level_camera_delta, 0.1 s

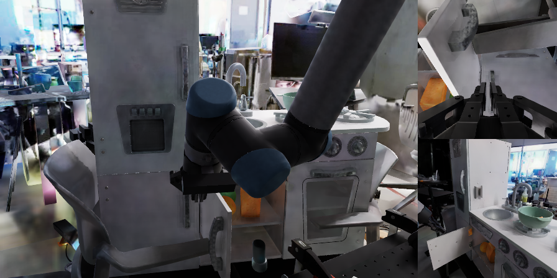R -22 317 708, -9 82 57, -99 0 -15, 7. Camera 494, 0 26 96, 100 0 0

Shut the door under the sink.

R505521498500500500500
